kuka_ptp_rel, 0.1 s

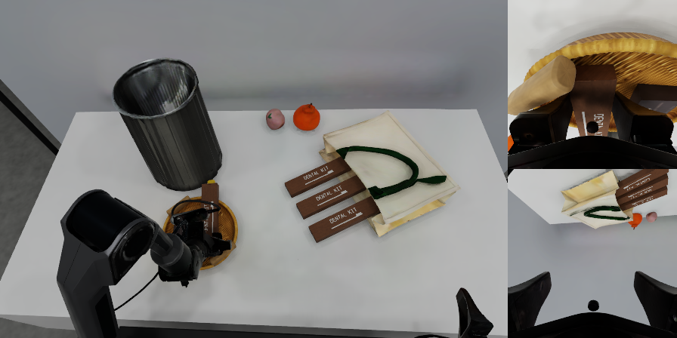R joints -8 1 -30 2 61 0, 105 -300 329, 90 -2 -43, 4 100 6, 99. L joints -30 117 -24 -34 -33 1, 291 210 35, 55 0 -84, -6 100 -5, 44. Camera -9 7 851, 54 10 -84, 7 -99 -8

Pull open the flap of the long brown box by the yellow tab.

L: GRIP(41.1)
